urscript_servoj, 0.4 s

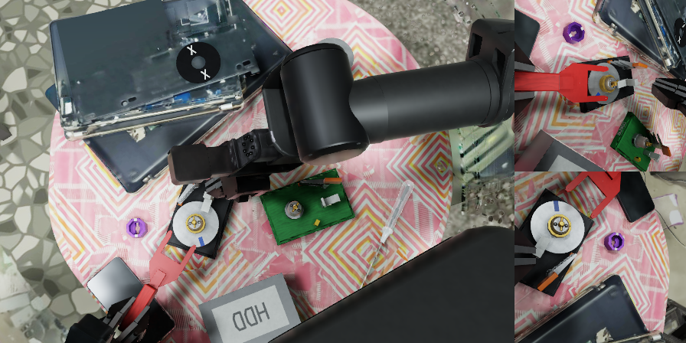R joints -44 -30 73 -115 -47 68 0, 318 34 110, 13 45 -88, 97 -25 1, 4. L joints 2 89 -65 -123 36 -5 5, 195 234 94, 38 -57 -73, -84 -55 0, 20. Camera 153 42 910, 19 -9 -98, -44 -90 0
servoj([-0.7670, -0.5304, 1.2758, -2.0043, -0.8136, 1.1819, -0.0076]) # right
rq_move(244) # right
servoj([0.0427, 1.5514, -1.1318, -2.1385, 0.6200, -0.0888, 0.0929]) # left
rq_move(207) # left

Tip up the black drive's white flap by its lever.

servoj([-0.7472, -0.4237, 1.2697, -1.9597, -0.8219, 1.2208, -0.0561]) # right
rq_move(255) # right
servoj([0.0704, 1.5565, -1.1589, -2.0529, 0.6004, -0.1775, 0.0795]) # left
rq_move(234) # left
